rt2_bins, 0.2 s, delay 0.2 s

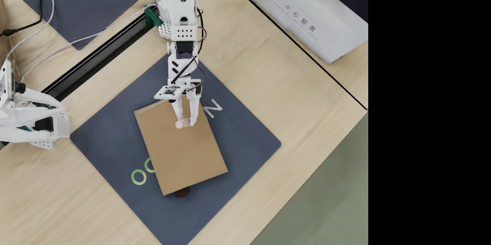R 221 -181 121, 72 -60 -35, -70 -59 -41, 16. Camera 269 -275 616, -10 16 -98, 68 73 5

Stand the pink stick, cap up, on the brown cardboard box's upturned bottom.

0 131 122 125 100 133 131 255
